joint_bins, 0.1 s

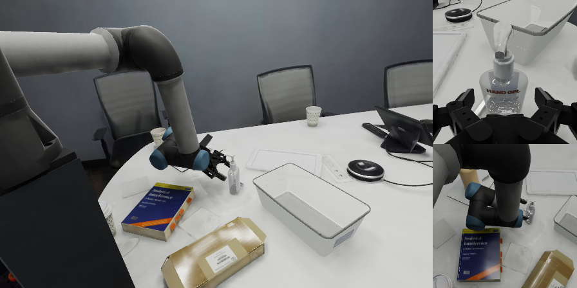R joints -173 6 76 -180 -147 80, 603 -3 91, 18 -82 -54, -98 -21 0, 85. Camera -77 -452 645, 72 52 -46, 54 -84 -11

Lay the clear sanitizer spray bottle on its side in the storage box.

127 129 127 127 128 127 255
